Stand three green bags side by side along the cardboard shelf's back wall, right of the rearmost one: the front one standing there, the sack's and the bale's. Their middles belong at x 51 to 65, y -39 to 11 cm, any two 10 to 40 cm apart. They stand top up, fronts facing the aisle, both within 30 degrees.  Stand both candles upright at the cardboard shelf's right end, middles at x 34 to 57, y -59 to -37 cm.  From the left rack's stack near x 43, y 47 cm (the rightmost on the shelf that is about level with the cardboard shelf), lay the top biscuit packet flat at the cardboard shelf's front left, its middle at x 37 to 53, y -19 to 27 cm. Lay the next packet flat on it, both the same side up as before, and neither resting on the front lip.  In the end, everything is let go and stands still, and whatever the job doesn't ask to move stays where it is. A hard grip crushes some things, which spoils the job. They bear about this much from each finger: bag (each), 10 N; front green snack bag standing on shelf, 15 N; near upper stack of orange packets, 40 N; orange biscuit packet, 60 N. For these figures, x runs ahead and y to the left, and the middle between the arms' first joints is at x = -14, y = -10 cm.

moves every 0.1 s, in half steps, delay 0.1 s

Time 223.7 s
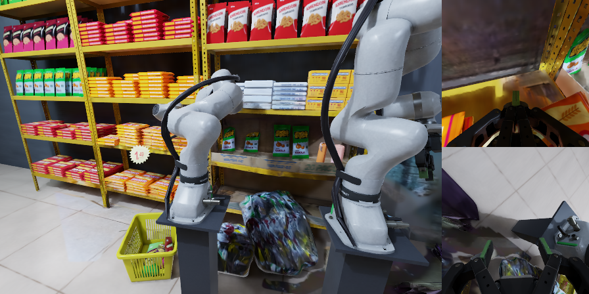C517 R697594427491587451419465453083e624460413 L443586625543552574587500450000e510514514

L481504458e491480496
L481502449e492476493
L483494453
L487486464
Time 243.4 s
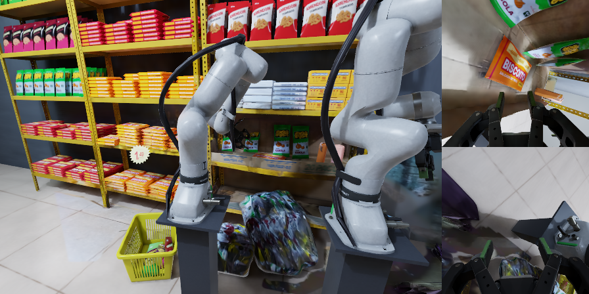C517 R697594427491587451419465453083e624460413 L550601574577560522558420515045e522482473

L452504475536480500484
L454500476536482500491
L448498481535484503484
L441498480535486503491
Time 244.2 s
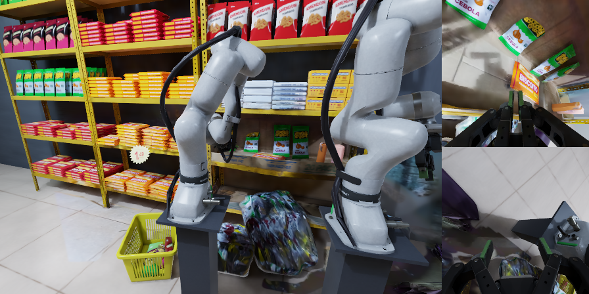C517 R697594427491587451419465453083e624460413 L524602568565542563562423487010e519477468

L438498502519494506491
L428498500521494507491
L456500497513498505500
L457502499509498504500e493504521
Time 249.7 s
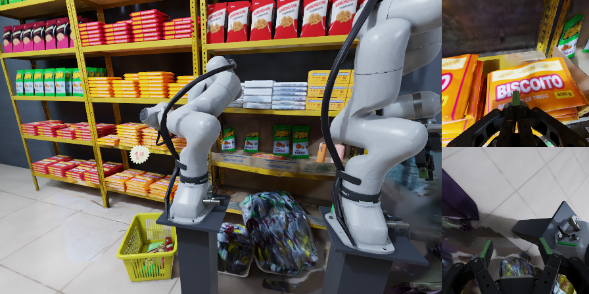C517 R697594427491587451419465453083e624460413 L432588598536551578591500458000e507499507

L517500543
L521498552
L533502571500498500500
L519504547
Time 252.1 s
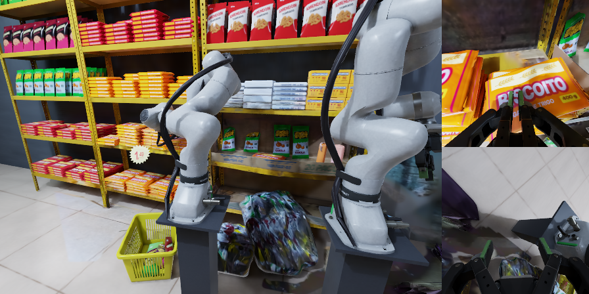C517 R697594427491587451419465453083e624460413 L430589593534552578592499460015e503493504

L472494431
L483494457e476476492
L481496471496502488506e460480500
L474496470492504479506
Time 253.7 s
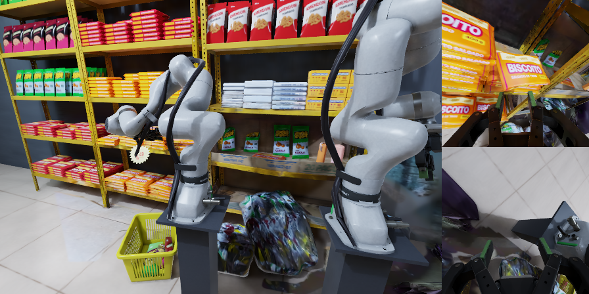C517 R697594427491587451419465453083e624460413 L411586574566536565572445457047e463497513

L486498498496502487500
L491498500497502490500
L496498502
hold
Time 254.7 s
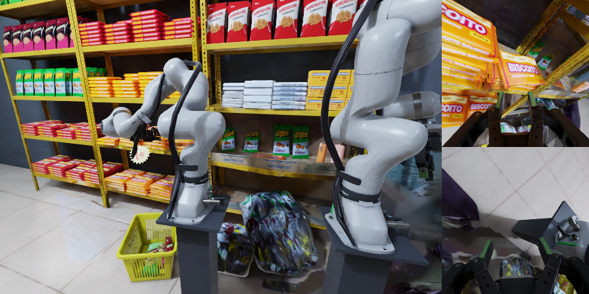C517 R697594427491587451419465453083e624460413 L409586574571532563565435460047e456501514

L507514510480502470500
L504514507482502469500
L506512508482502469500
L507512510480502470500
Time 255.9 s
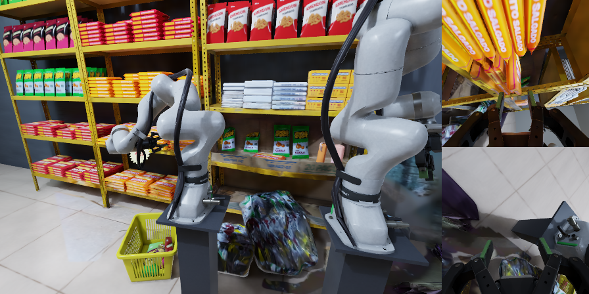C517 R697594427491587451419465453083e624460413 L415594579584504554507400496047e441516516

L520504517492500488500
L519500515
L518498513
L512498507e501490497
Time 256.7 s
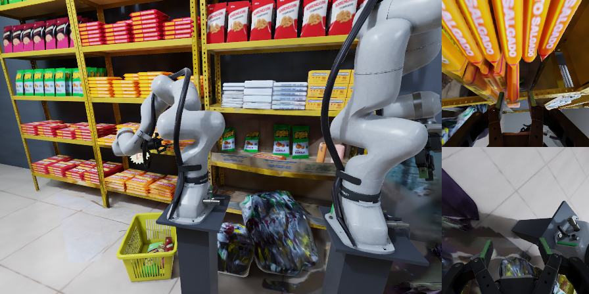C517 R697594427491587451419465453083e624460413 L421595584585500553500400501047e442516517

L510500506
L504498503502500499486
L501498502502500499486
L500498500500500500478
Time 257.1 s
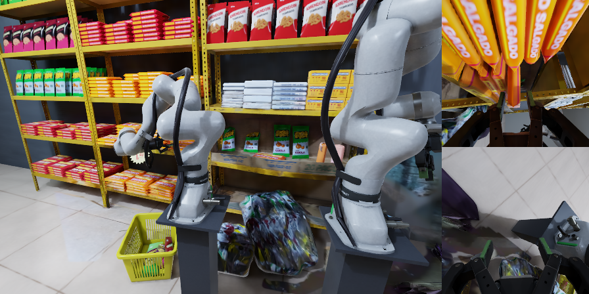C517 R697594427491587451419465453083e624460413 L423595585585500553500400500039e443516517

L497498499499500498488
L499498498499500498478
L500498500500500500486
L500498500500500500486
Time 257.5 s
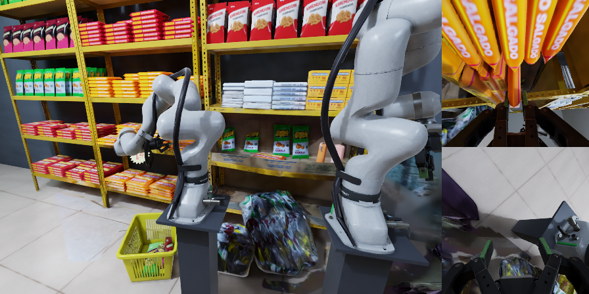C517 R697594427491587451419465453083e624460413 L422595585585500553500400501025e443516517

L500498500500500500486
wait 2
L490492485500504500490
L479486470500510500490
L466486450502514499490
L460490442502516499490
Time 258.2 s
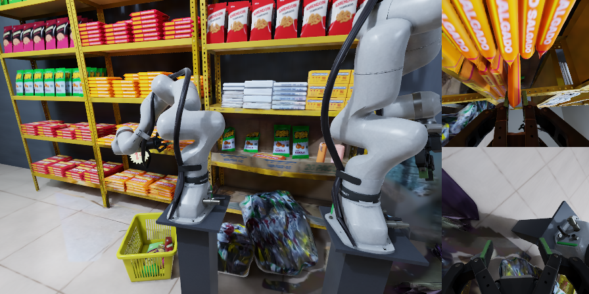C517 R697594427491587451419465453083e624460413 L420594581587501550500400501025e441516516

L473496455501514497490
L478492455501510497490
L480492447500510500490
L472492429500510500490
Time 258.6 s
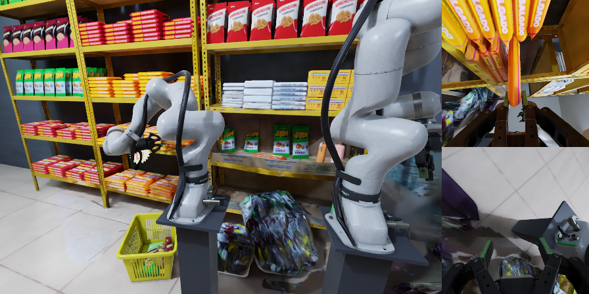C517 R697594427491587451419465453083e624460413 L413593568591500542500400501025e434520514

L480492456502506499490
L495494458502506499490
L506494445500508500490
L501486426500508500490
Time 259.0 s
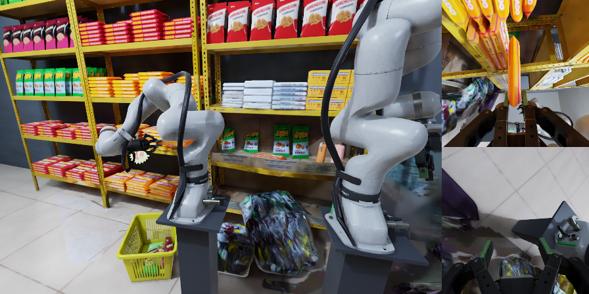C517 R697594427491587451419465453083e624460413 L411591557593501537500400501025e432520512

L497488453
L529488472502506499490e513474498
L557488476501510502490e535464507
L558486473502510504490
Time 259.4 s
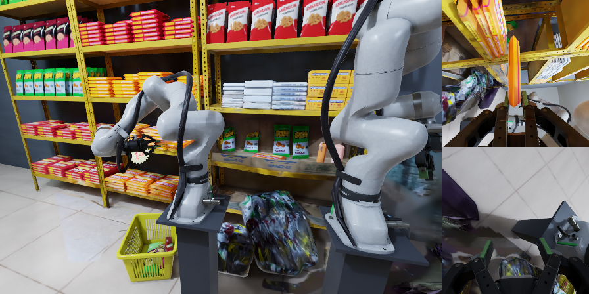C517 R697594427491587451419465453083e624460413 L415589549595500532501400500025e434517512

L554484473502508504490
L557486472501508502490
L567486469502510504490
L547490481502506504490
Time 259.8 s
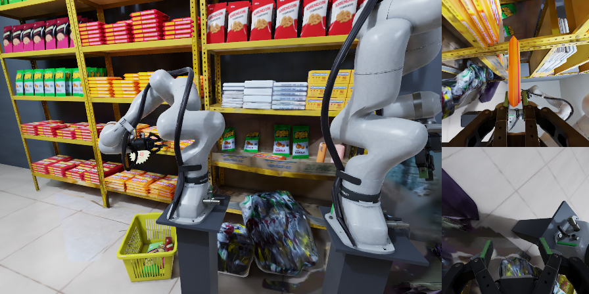C517 R697594427491587451419465453083e624460413 L425586544596502527503400499025e441511514

L544488480501508502490
L550486475501508502490
L568482471502510504490
L550488484500506504490
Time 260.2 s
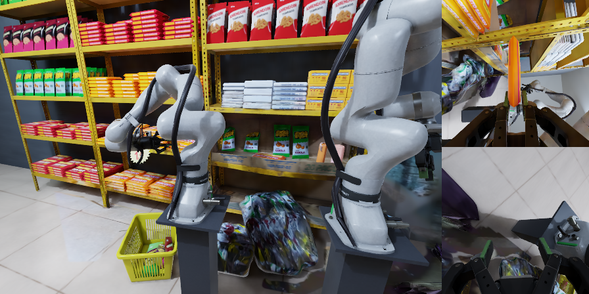C517 R697594427491587451419465453083e624460413 L436584539598504521505400497025e449505514

L546492484501506502490
L550492480501506502490
L570486474502508504490e546452480
L551490486502504504490e533460481
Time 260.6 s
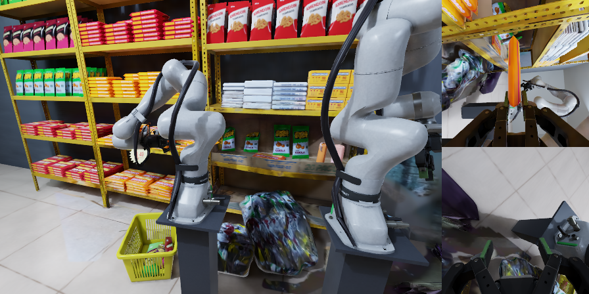C517 R697594427491587451419465453083e624460413 L449582535599507515507400496025e458498513

L546492489501502502490
L549494487501504502490
L574492483502506504490
L553492489
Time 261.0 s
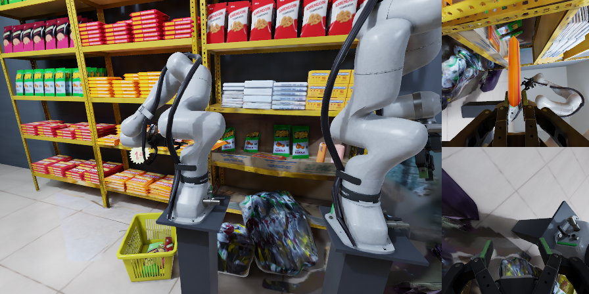C517 R697594427491587451419465453083e624460413 L458581532599508513509401495025e465492510

L546492493501500502490
L552492497502500504490
L575492494503502505490
L552496497
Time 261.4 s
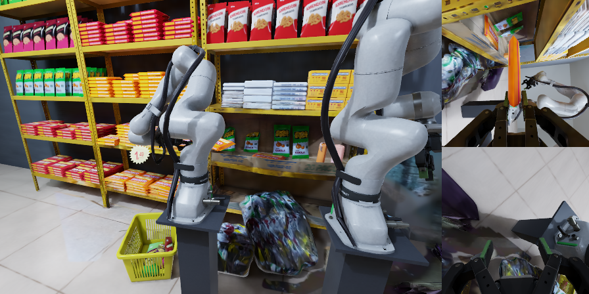C517 R697594427491587451419465453083e624460413 L470580531599510511511401493025e473486505

L543496501
L551494508501498502490
L578494508502498504490e529454441
L552496506e515466454
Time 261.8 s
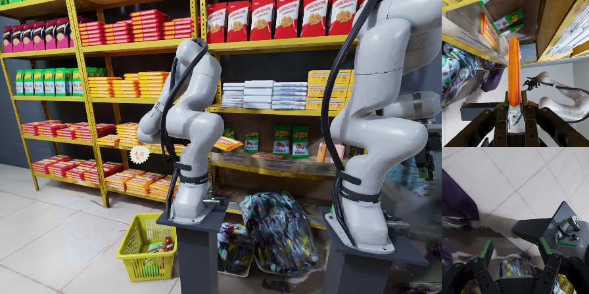C517 R697594427491587451419465453083e624460413 L482579531599512511513401492025e479480498

L540494509501494502490
L548494516503492501490
L579496519501494502490
L550500511
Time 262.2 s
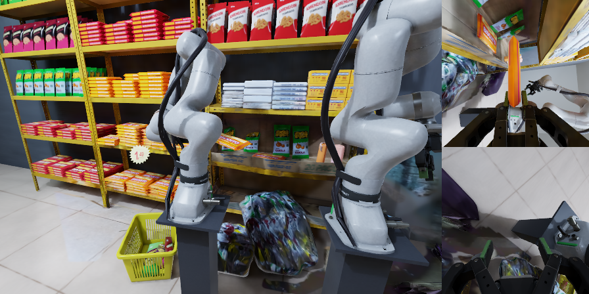C517 R697594427491587451419465453083e624460413 L496579533598514515515402491025e483472488

L537496515501494502490
L548494521504492503490
L576498523502494504490
L550500515
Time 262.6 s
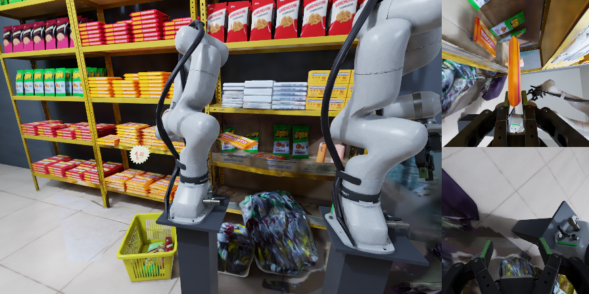C517 R697594427491587451419465453083e624460413 L505579536597515518517402491025e484468480

L536502522501496502490
L546504529503494501490
L566508534502494504490
L564514535e517500494
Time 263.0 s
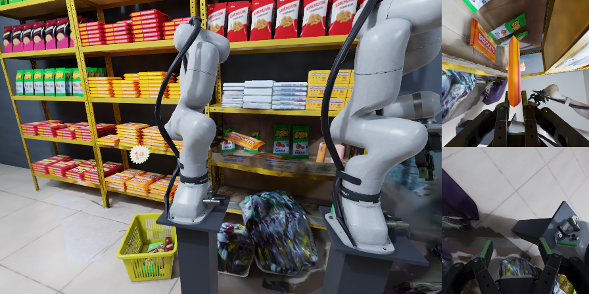C517 R697594427491587451419465453083e624460413 L515580541596517521519402490025e485467476

L555512540502496504490
L552512541
L555516540503496505490
L558518540503498505490
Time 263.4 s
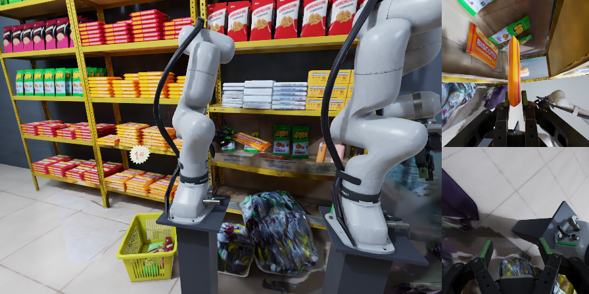C517 R697594427491587451419465453083e624460413 L527583548595519523522403490025e490468476

L558516540502496504490e547518510
L554514542502496504490
L554516542
L556514541502498504490
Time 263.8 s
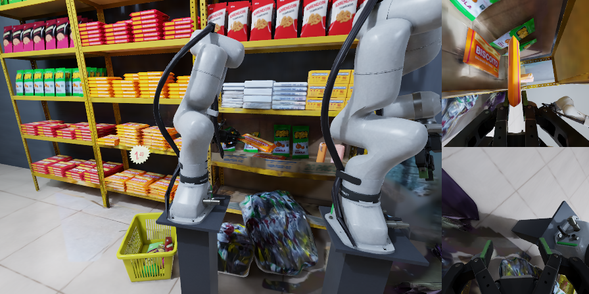C517 R697594427491587451419465453083e624460413 L540587556594522525526404489025e501472478

L554518542502498504490
L556522541503496505490
L554520540
L545522538502498504490
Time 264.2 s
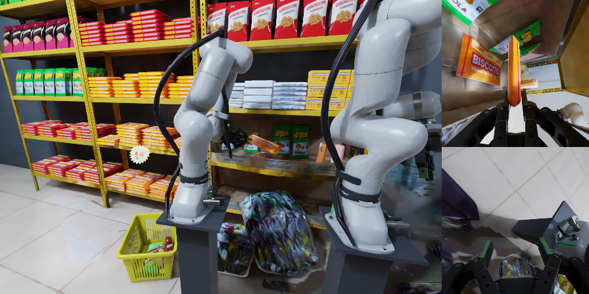C517 R697594427491587451419465453083e624460413 L550590563593525527529405487025e509476479

L536522531502500504490
L529518526502498504490
L517508516
L512508514
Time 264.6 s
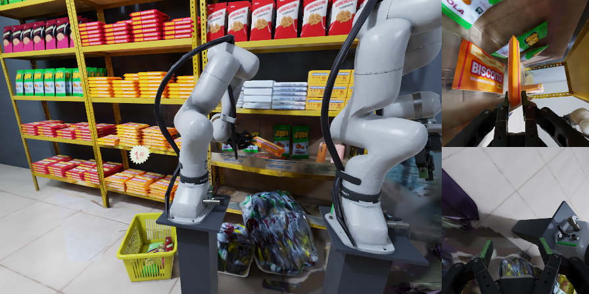C517 R697594427491587451419465453083e624460413 L558595569592527527532406487025e515481481

L512510514503500501490
L517512516
L515508513
L510506511501498502490
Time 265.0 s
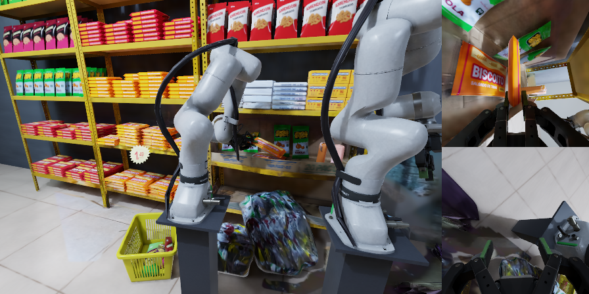C517 R697594427491587451419465453083e624460413 L561597571592528528533407486025e518483482

L508506512
L512506512
L512506512
L506504508
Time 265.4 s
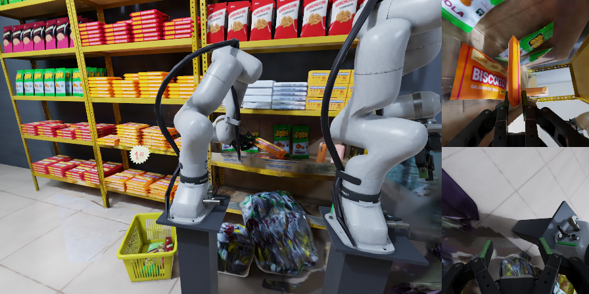C517 R697594427491587451419465453083e624460413 L562599573591529528534407485025e519484482

L503500505
L502498504
hold
L501498502
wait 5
L500512500
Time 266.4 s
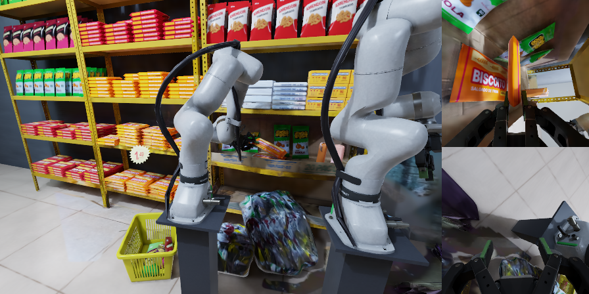C517 R697594427491587451419465453083e624460413 L563599573592529529534407486025e520486483

L500526500
L501524502
L501510502
L501496502501500502514
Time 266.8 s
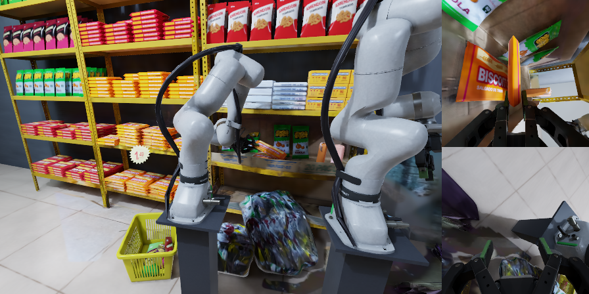C517 R697594427491587451419465453083e624460413 L563603573592529528534407485025e522488485

L497498499501500502507
L496512502490498507513
L495528503480496514505
L497536508475496521509
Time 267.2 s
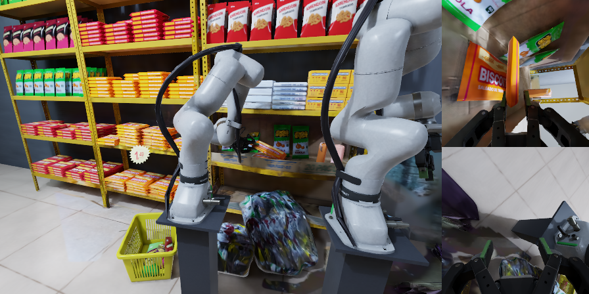C517 R697594427491587451419465453083e624460413 L562604574590532528536407490036e522488484

L498536510470496521505
L494538510470494521507
L491536509475494521500
L472518498487498513500
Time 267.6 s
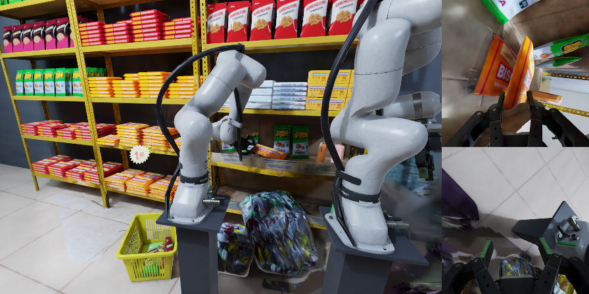C517 R697594427491587451419465453083e624460413 L561612575583550524549413511046e523488483

L457500490496500504500
L449468487
L462442487
L475414490
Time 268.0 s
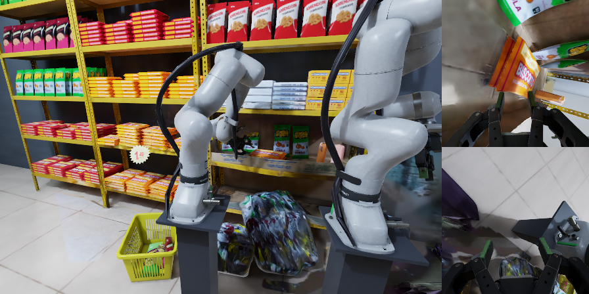C517 R697594427491587451419465453083e624460413 L553609574582553522551415514047e520485482

L476408487
L487444491
L495488494e478484491
L498518496e504504504
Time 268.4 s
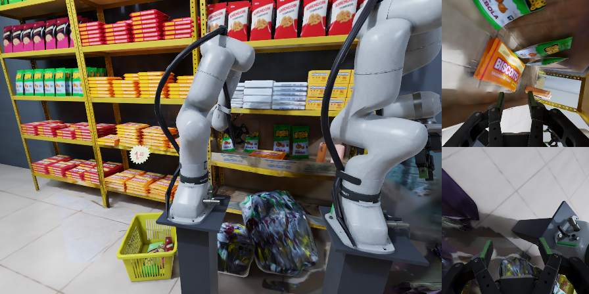C517 R697594427491587451419465453083e624460413 L550593573582553522551415514047e509474475

L499508503
L497500504
L497504499
L499504498
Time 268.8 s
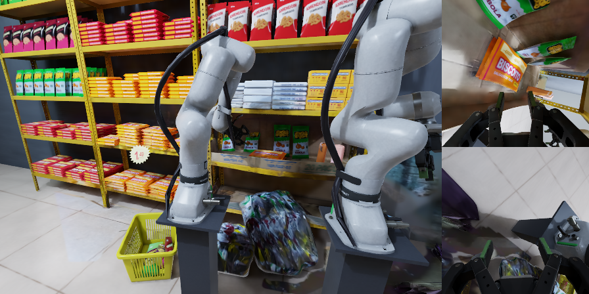C517 R697594427491587451419465453083e624460413 L550594573582553522551415514047e509474475

hold
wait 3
L485492474504498500509
L471484450511496499509
L470480444513496498507
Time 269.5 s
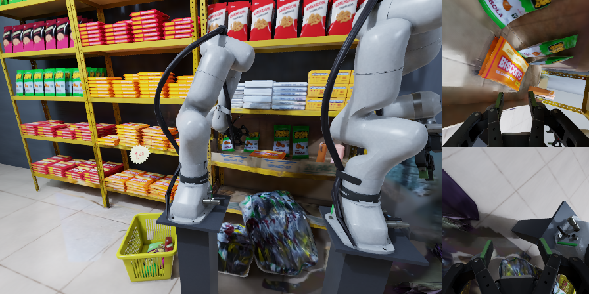C517 R697594427491587451419465453083e624460413 L548594570581554524552416513053e507473474

L472482447513496498510
L471484450513496498510
L474484448510496497507
L471480450512496496509
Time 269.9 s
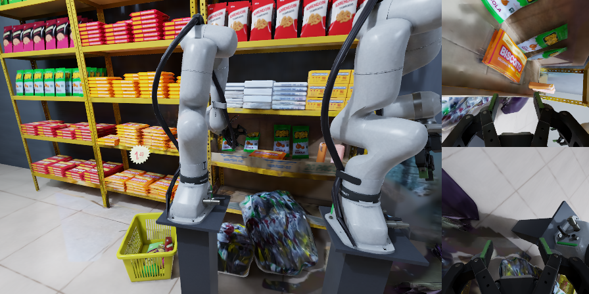C517 R697594427491587451419465453083e624460413 L542591559581550530551414506067e487465467

L472482453513496498510
L473486451510496497507
L482490473506496499500
L488494481504498500510
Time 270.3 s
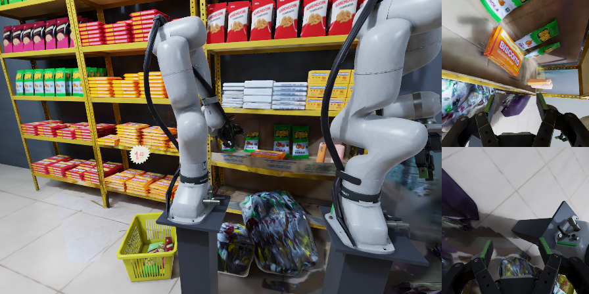C517 R697594427491587451419465453083e624460413 L535587549581546537549413501076e460463462

L494496479504498500510
L486492476506498499507
L486490480506498499500
L492492484
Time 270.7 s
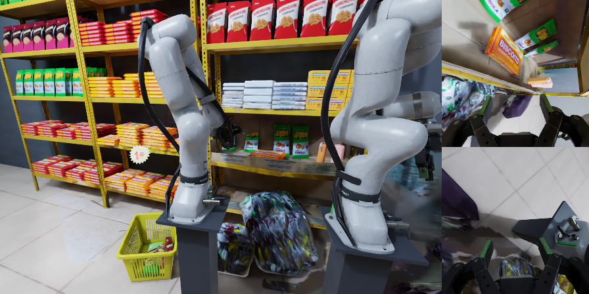C517 R697594427491587451419465453083e624460413 L534586545580545539550413498086e453464459

L496496487502498499500
L492496488
L492496488504498498500
L494494487
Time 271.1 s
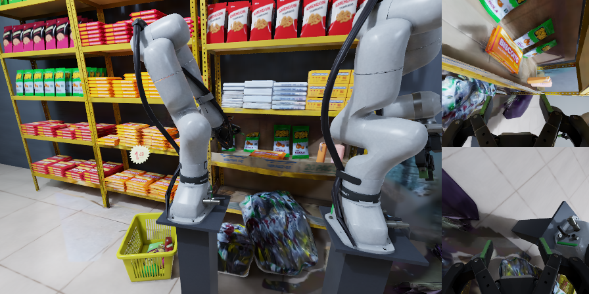C517 R697594427491587451419465453083e624460413 L532585542580544540549413497085e447466456

L496496491e473508491
L498498496e483506497
hold
hold
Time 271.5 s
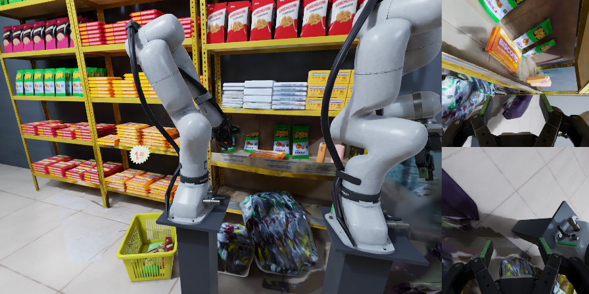C517 R697594427491587451419465453083e624460413 L531585541580544541549413497085e444467455

hold
hold
hold
hold
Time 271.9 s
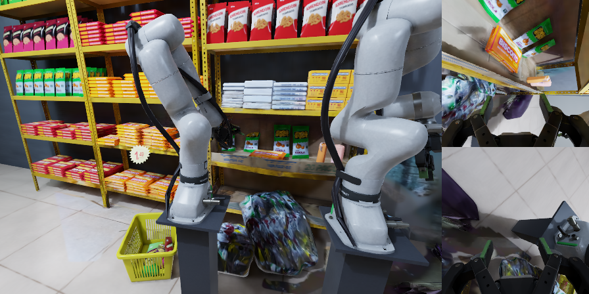C517 R697594427491587451419465453083e624460413 L531585541580544541549413497085e444467455

hold
hold
hold
hold
